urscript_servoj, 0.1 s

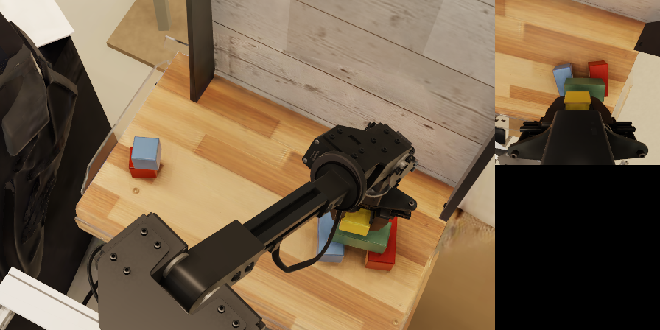R joints -17 8 23 2 59 -32, 284 -81 100, -1 0 -100, 24 -97 0, 29. Camera -15 -110 870, 35 19 -92, 47 -88 0
servoj([-0.3020, 0.1340, 0.4098, 0.0347, 1.0370, -0.5580])
rq_move(121)

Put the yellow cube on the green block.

servoj([-0.3265, 0.1481, 0.3996, 0.0287, 1.0245, -0.5677])
rq_move(174)
